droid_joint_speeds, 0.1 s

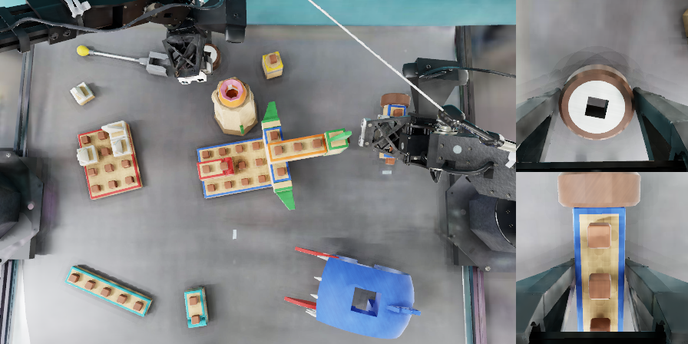R joints -20 -9 54 -28 44 95, 146 -270 51, 34 -4 -94, -9 -100 1, 31. L joints 40 25 8 -13 31 45, 293 78 34, 1 -27 -96, -100 -6 0, 51. Camera -13 -23 721, 12 0 -99, 2 -100 0

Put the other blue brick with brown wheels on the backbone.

[-0.18, -0.33, -0.20, 0.23, 0.27, 0.06, 1.00, 0.00, -0.59, 0.51, -0.46, -0.49, 0.47, 0.85]
